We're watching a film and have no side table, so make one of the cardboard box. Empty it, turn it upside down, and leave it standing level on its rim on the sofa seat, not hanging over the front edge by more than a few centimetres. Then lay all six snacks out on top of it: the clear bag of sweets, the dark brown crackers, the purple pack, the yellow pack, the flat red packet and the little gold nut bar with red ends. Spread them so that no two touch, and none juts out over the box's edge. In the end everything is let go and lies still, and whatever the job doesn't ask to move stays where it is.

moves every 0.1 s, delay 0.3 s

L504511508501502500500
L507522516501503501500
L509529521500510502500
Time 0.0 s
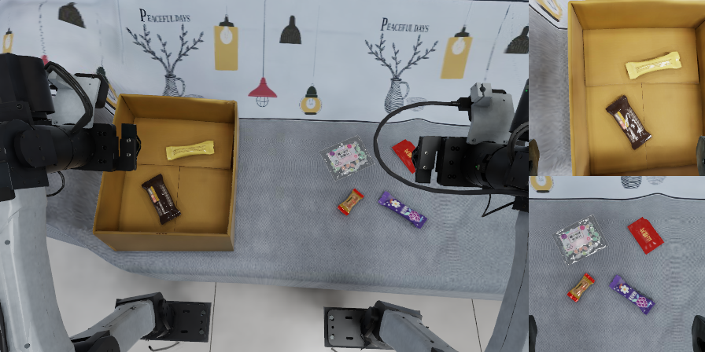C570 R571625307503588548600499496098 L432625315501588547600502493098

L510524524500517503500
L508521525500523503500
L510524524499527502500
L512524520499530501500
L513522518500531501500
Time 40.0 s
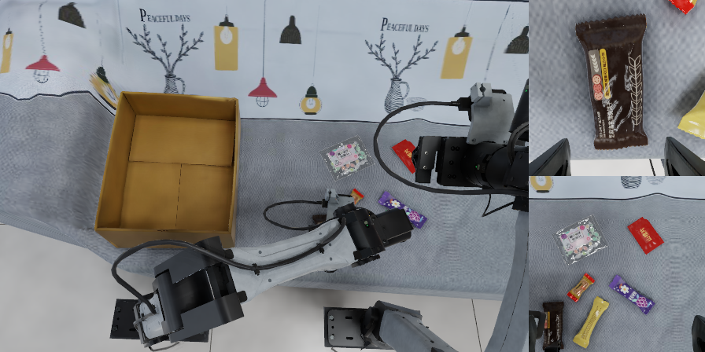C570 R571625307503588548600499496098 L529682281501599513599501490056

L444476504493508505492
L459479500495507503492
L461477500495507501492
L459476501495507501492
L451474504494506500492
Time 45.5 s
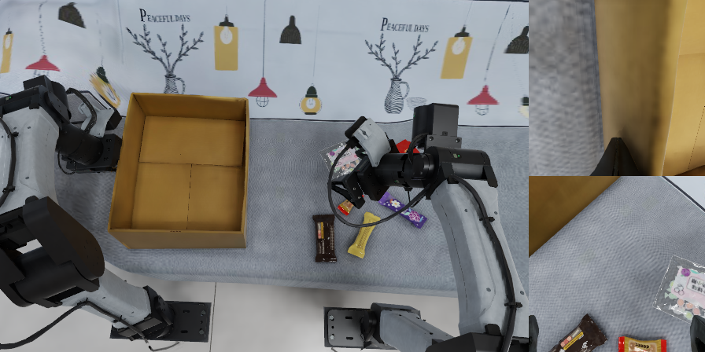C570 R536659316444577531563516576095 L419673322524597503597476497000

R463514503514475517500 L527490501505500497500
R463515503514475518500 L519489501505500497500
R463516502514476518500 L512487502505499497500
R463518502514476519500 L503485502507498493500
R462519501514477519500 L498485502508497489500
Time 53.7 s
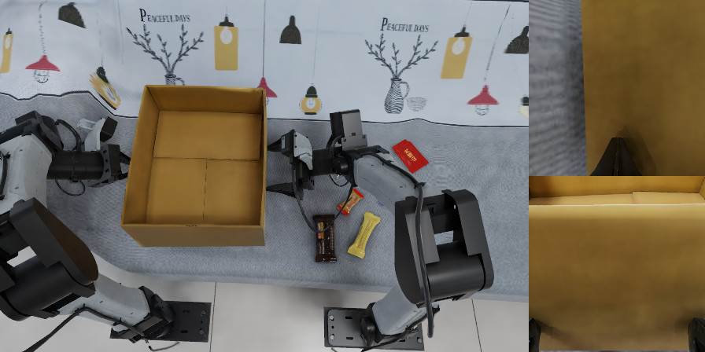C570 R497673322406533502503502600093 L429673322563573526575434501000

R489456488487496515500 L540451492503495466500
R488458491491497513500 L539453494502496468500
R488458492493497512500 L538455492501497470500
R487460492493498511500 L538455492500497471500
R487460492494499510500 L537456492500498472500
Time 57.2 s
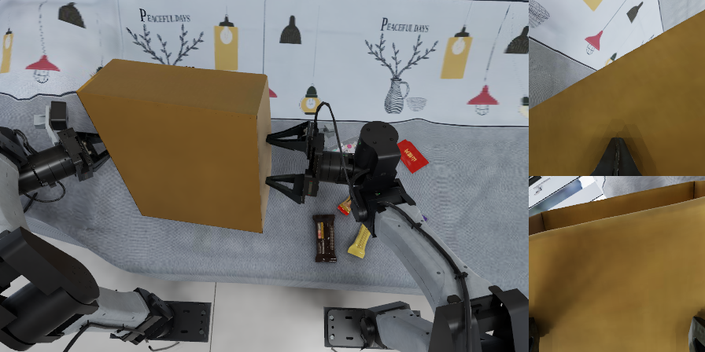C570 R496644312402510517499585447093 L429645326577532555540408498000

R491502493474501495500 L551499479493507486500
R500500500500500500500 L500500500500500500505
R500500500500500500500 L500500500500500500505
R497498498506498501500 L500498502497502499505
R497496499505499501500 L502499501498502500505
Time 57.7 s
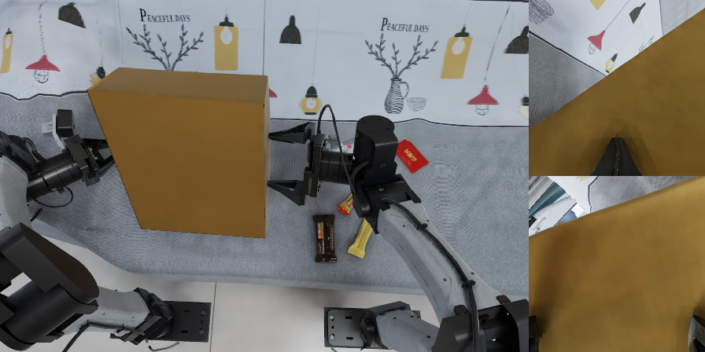C570 R498647314405521521499567426093 L431650325577528557537407496000

R497495500505499501500 L502497501499501501505
R497495500505499501500 L502496501499501501505
R497495500505499501500 L501496501499501501505
R497495500505499501500 L496495500499500502500
R497495500505499501500 L492494500499499503500
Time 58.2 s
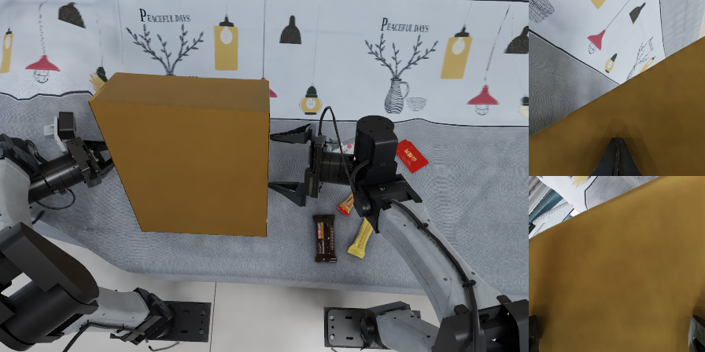C570 R498648313404521521499568426093 L430651325578528556535406498000

R497495500505499501500 L490491494500498504500
R498495500505499501500 L488490489500498505500
R498495500504499501500 L492489483500498506500
R499496500 L497486480500499508500
R500498501 L507486482501503508500
R501499502 L515486483502506509500
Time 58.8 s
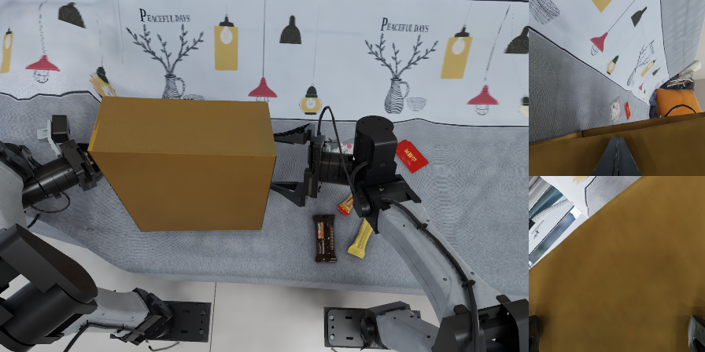C570 R498648313404520520499569428093 L427650323576529558535406500000

R498498498501500501500 L521489486499506504500
R495497495501499502500 L522492489497506501500
R493497494501498503500 L522493491496505499500
R495496495501498503500 L518495492496504498500
R495494494501498503500 L516495491495503498500
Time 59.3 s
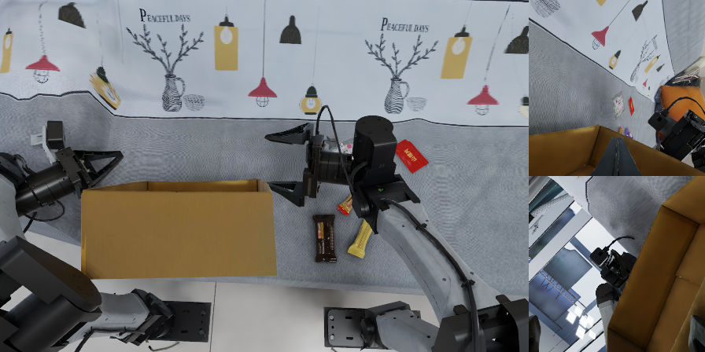C570 R497647312403518519500570429093 L429648319576532557539408499000

R495494494501497502500 L515493491495502497500
R494494493501496502500 L515492491495502497500
R494494492501496502500 L515492491495502496500
R494494492501496502500 L515491491495502496500
R495495493501497501500 L514492492495502496500
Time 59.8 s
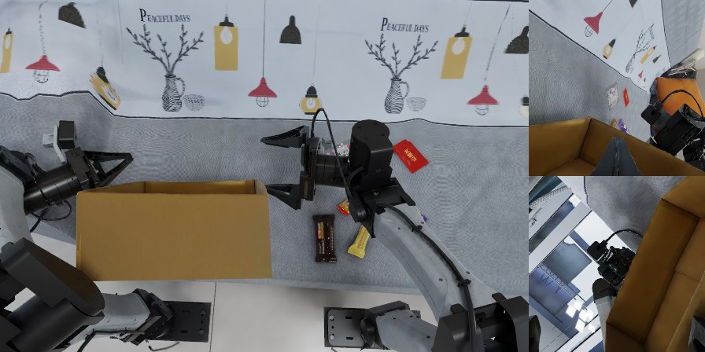C570 R495646311403516517499571430093 L433647317579531553536407501000

R497496495 L511492493497501497500
R498497497 L509492494498501498500
R498497497 L509492494498501498500
R498497497 L509492494498501498500
R498497497 L509492494497501498500
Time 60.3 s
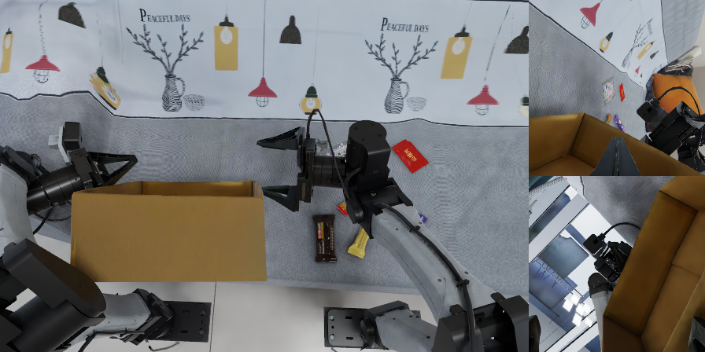C570 R493646309402514514501572430093 L436647316580531551534406503000

R498497496 L509492494497501498500
R498497497 L509493494497501498500
R499497497 L508494494497501498500
R499497497 L508494495497501498500
R498497497 L508494495497501498500
R498497497 L508494495497501498500
R499497497 L508494495497501498500
R499497497 L508494495497501498500
R499497497 L507495495497501498500
R499497498 L506496496497501498500
R499497498 L506497497497501497500
R499497498 L506498497497501497500
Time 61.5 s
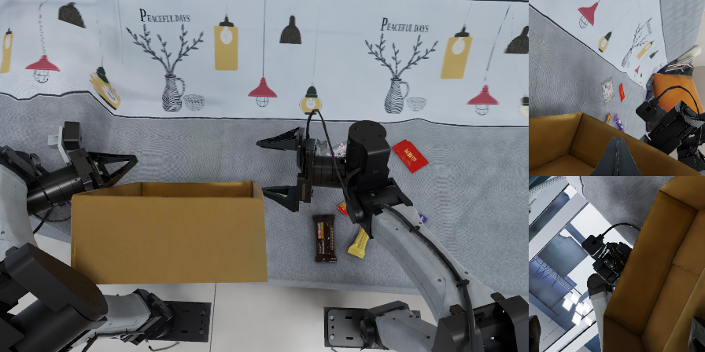C570 R493646309402514513501572430093 L436646316580531551535406502000

R497499504 L507501504493500497500
R496501511 L508505511489500497500
R494503517 L509509517486500498500
R493504522 L508512521485500499500
R494503523 L504515522484499500500
R496501523 L498517525485498501500
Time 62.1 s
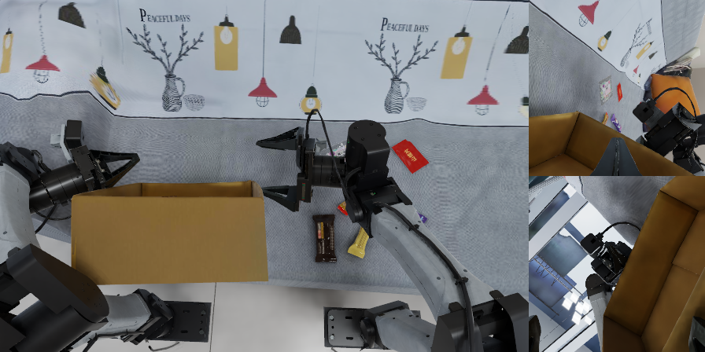C570 R493646309402514512502571430093 L438646317581532550533406506000

R497501523503501500500 L496519526485498501500
R498501524503501501500 L494520527487498501500
R499500523504501501500 L488520528490497504500
R500500523504502501500 L486519528492498505500
R502499522504502500500 L485518528494498506500
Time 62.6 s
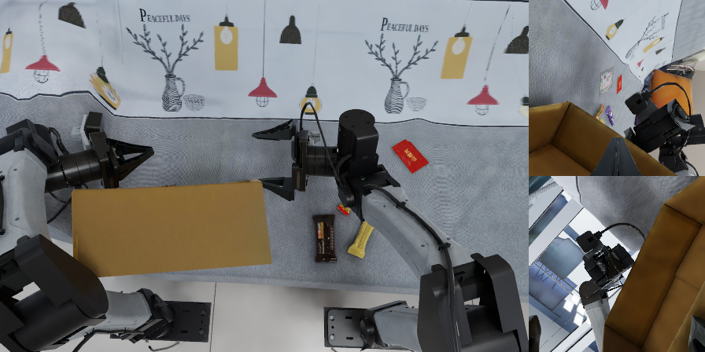C570 R491650316402515511503569428093 L443650322583538541529408525000

R503498522504502500500 L485517527496498507500
R503497519505502500500 L486515523498498507500
R504498518504502500500 L486513523499499507500
R504499517504502500500 L486513523500499507500
R504499518504503500500 L486513523500499507500
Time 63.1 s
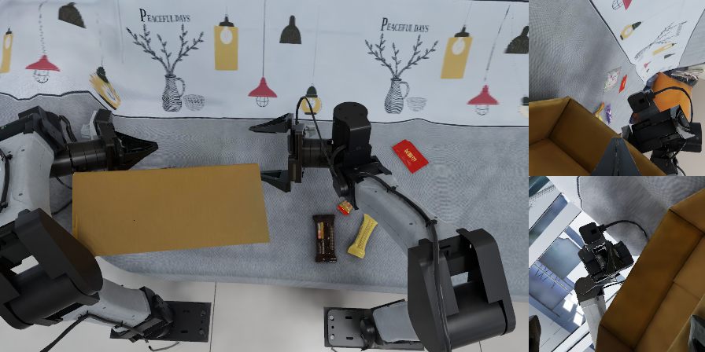C570 R490653320402514509503569428093 L443655326583543535528413540000

R504498516504503500500 L488513519501499506500
R504498516504503500500 L487512520501499506500
R505498518505503500500 L487513521501499506500
R505497517505503500500 L487511520502499506500
R505496515505503500500 L488510517503499506500
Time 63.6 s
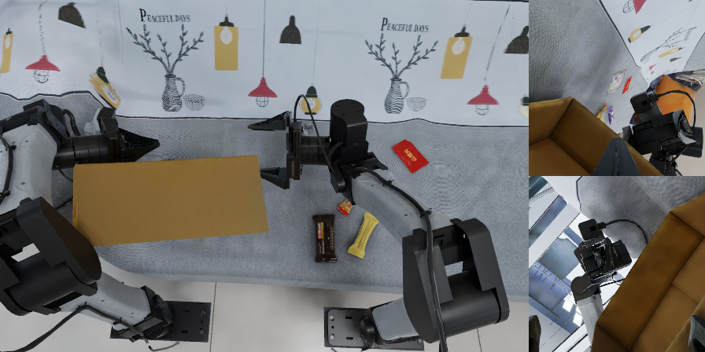C570 R489655322401515509504569428093 L442658329583546532528416546000

R505495513504503501500 L487508516505499506500
R506495513504503500500 L487507516505499506500
R506495513504503500500 L487507516505499506500
R506496513503503500500 L487507516506499506500
R506496513503503500500 L487507516506499506500
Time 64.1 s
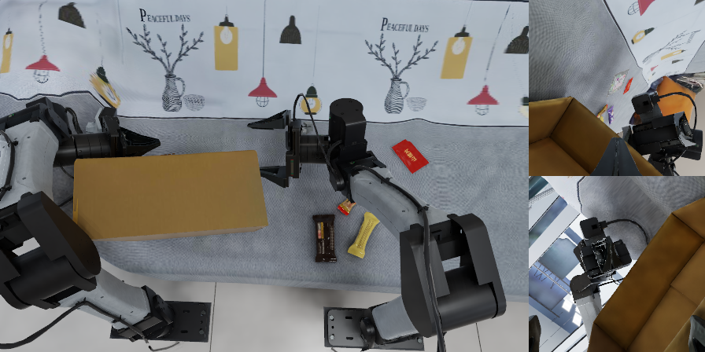C570 R489655323401514509504570428093 L442659330583546531528417549000

R506496513503503500500 L487507516506500506500
R506496513503503500500 L488507516506500506500
R506496513503503500500 L488507516506500506500
R506496511503502500500 L488507516506500506500
R505497508502502500500 L488507516506499506500
R502499504 L487507516506499506500
L489507514505500506500
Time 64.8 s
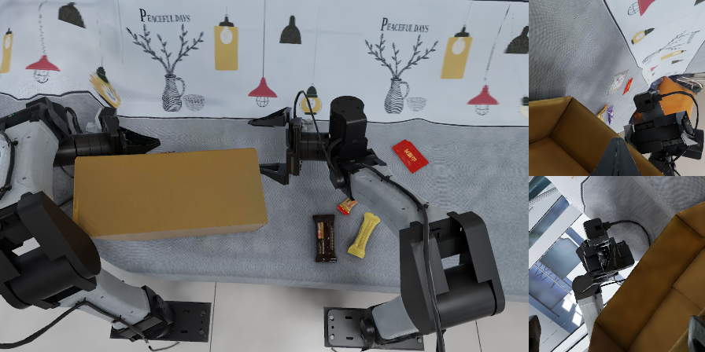C570 R490655325401514510503571429093 L442659330583546531528417549000

L490506512504500505500
L490506511504500505500
L491505510504499504500
L491505510504499504500
L491505510504499504500
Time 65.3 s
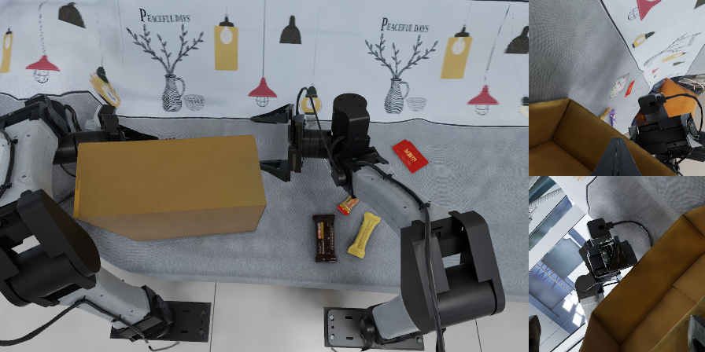C570 R490654326402514511502571430093 L441659331582547532529417548000

L491505510504499504500
L491505510504500504500
L491505510504499504500
L492504509504500504500
L493504509504500504500
L493503508503500503500
L493503508503500503500
R508501501 L483499507504499503500
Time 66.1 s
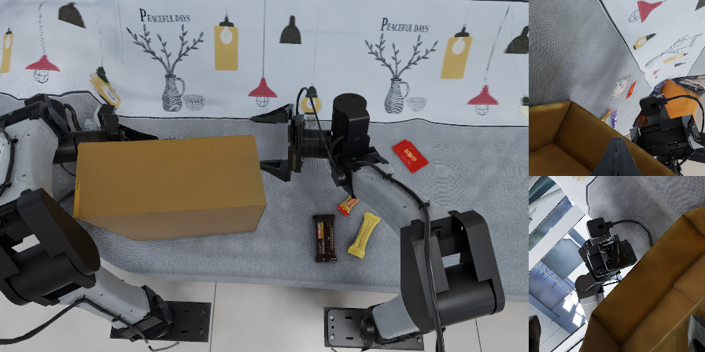C570 R490654326402514511502571430093 L441660332582548532530417547000

R515502501 L474494505504499503500
R520502500502502500500 L463488501509498504500
R520502495503502500500 L457485496513497505500
R513502491 L469489493511498504500
R512503484505502499500 L477487484514499505500
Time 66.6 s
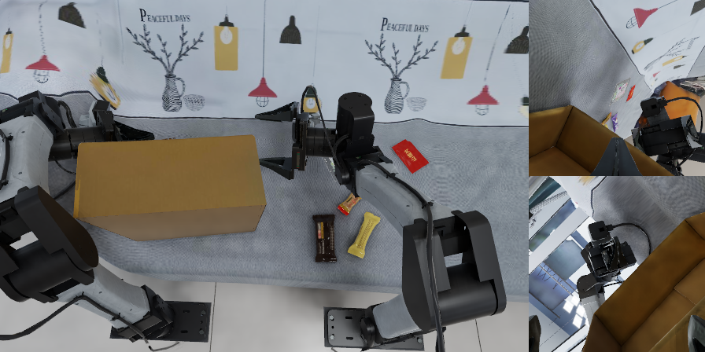C570 R494654328402514514500573432093 L437658334581548535531416545000

R512500480510503499500 L481483476517499506500
R509498481509503500500 L487483478515500505500
R508496481513505499500 L491482470518499506500
R507497479516506499500 L496485465520499507500
R504500471519507498500 L498487459522498509500
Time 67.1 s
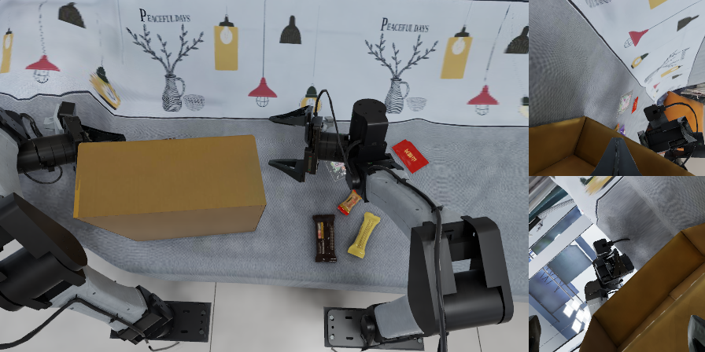C570 R499656327403514519498576435093 L424655330575548545535413535000

R501499470521506498500 L495486460524496512500
R496498469523505499500 L496487463524496514500
R493497469523504500500 L497488465524495515500
R488498467523502500500 L498491465523493516500
R487496468522502501500 L499492464521491516500
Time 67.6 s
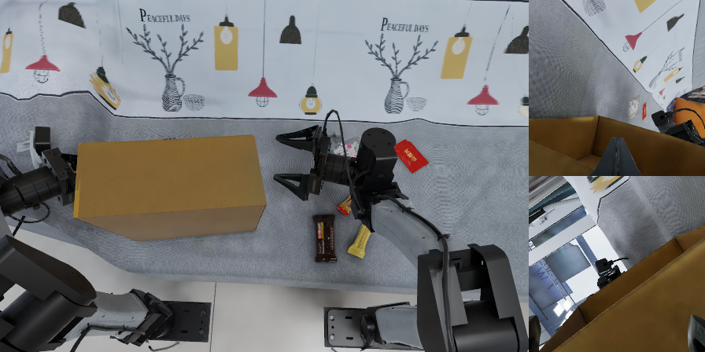C570 R502658319404512527496586449093 L420652316567545559543412519000

R485493470521501501500 L507500465519492515500
R484492473519501502500 L512506470516493513500
R488490480515501502500 L514508479512497509500
R488490487511502502500 L514503490508499506500
R488491492507503502500 L514499498507500504500
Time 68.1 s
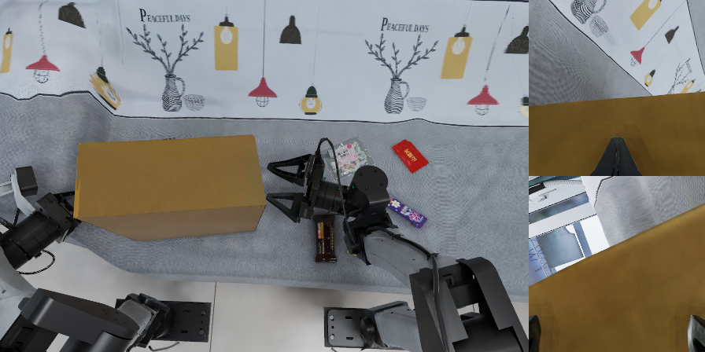C570 R497661307404507528497594467093 L419651301551542575557418507000

R486492488506500501500 L518498499504501499500
R488493486504497500500 L517498499502501496500
R490493485504495500500 L517498499500501493500
R488492482504493500500 L520499497499501490500
R487492481503493501500 L520499497499501490500
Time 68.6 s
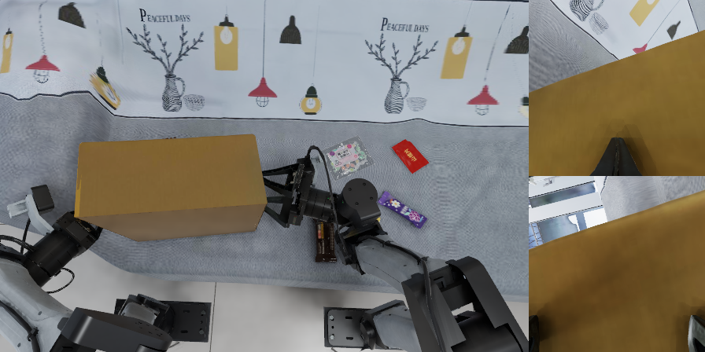C570 R492659304404503527497597476093 L424653296546541579562422504000

R486491478504491500500 L522499495498502489500
R484490475504489500500 L525499494497502487500
R483490473504487500500 L528499493496503486500
R481489470504485500500 L531499493495503484500
R481489469504484500500 L530499493495503484500
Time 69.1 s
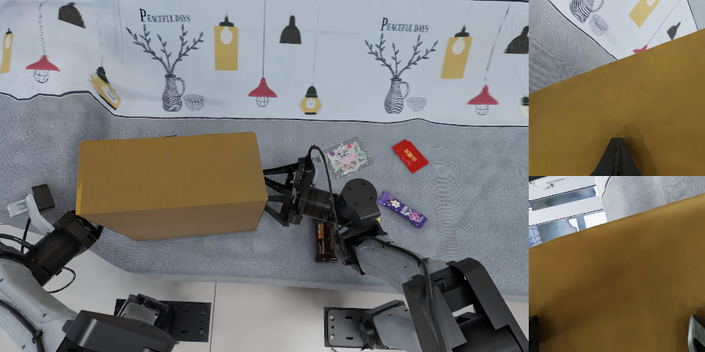C570 R492659305405504530497597477093 L424653296546541579563422504000

R481489469504484501500 L530499493495503484500
R481490468504483501500 L529498492495503485500
R481490468504483501500 L529498492496503485500
R481490468504483501500 L529498492496503485500
R481490468504483501500 L529498492496503485500
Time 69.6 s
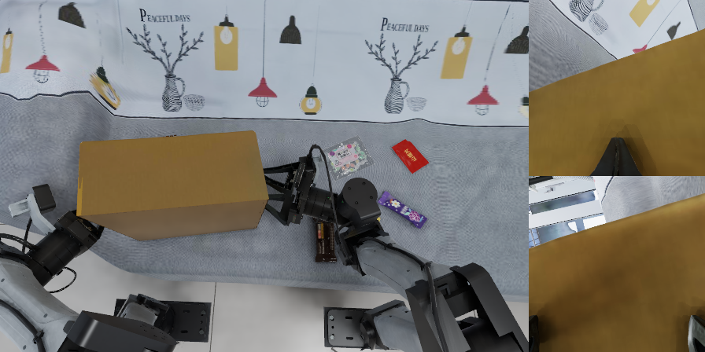C570 R493659305405505531498597477093 L424653296546541579562422504000

R481490468504483501500 L529498492496503485500
R481490468504483501500 L529498492496503485500
R481490468504483501500 L529498492496503485500
R481481469505483501500 L529488493497503484500
R481472470507483502500 L528477494498503484500
R481465472507483502500 L529470496499503484500
R481461473508484503500 L530466498500503484500
R482462474506484502500 L532467503500504482500
R484463475505484502500 L534468506499504480500
R485464477504485502500 L537469510499506479500
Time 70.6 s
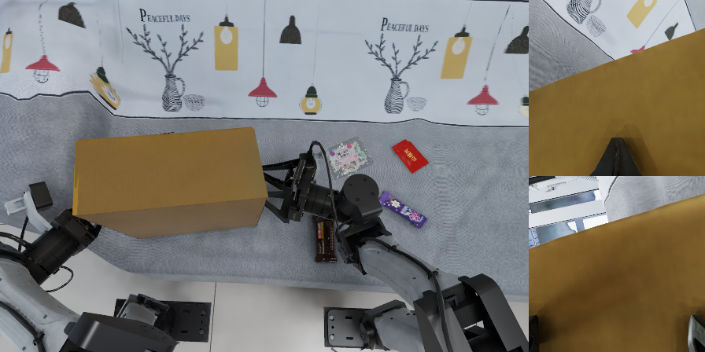C570 R492655306405505531498598479093 L424650297546541579563422503000

R484465477504485502500 L538471512500507478500
R483467475504484502500 L539473513500508477500
R482468474503483503500 L541475514499509476500
R481467473501483503500 L543474513499510475500
R480466472500482504500 L544474512499512475500
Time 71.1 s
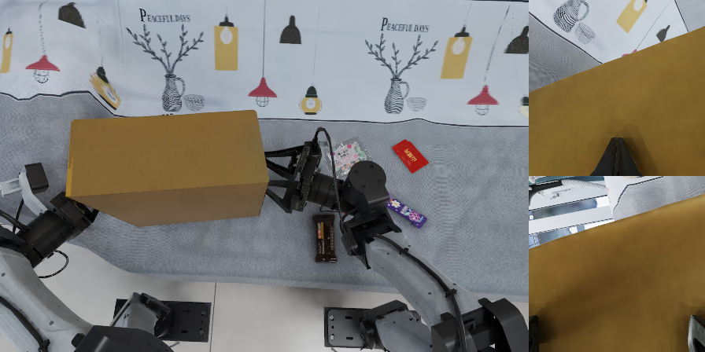C570 R494649310406506535499598479093 L425644303549541577563422501000

R478466470499481504500 L544474510498514474500
R477466469498481504500 L545474509498516474500
R476466468495481504500 L544474508498518473500
R476465467493482505500 L545472505498519473500
R475465467491483505500 L545469503498519474500
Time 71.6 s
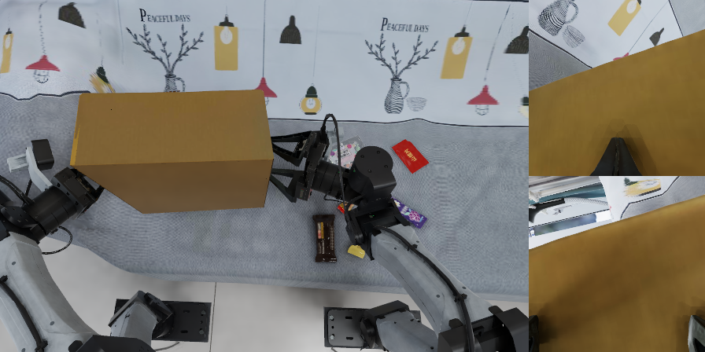C570 R497645316409510540499597475093 L428642311553540574559419502000

R476466468489484505500 L547468499497519473500
R476468470487485504500 L547468496497518473500
R476470471485486504500 L548468495497518473500
R476472470483487504500 L548467492497517473500
R476473470482488504500 L547465490497516473500
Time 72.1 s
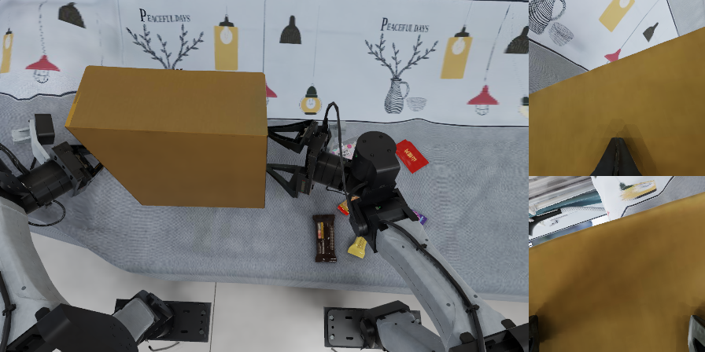C570 R497642317410515540500593464093 L428640319561541567555416502000

R476474469481487504500 L547466488497514473500
R475475468481487504500 L547466487497513473500
R475479467480486505500 L547470486497512474500
R475482467479485506500 L548472487498511474500
R476485468478485507500 L549476488498511474500
